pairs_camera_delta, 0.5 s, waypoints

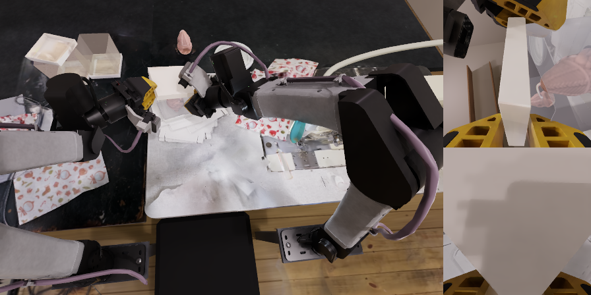R -88 -137 584, -74 -8 67, 42 -83 36, 23. L -181 -152 527, 68 -55 49, -26 44 86, 18. Camera 572, 5 -38 -92

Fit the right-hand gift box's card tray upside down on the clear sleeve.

R: position x=+0 y=+0 z=+0 grip=-1 | L: position x=-3 y=+1 z=-1 rotation rx=+0.2 ry=+0.0 rz=+0.2 grip=-3
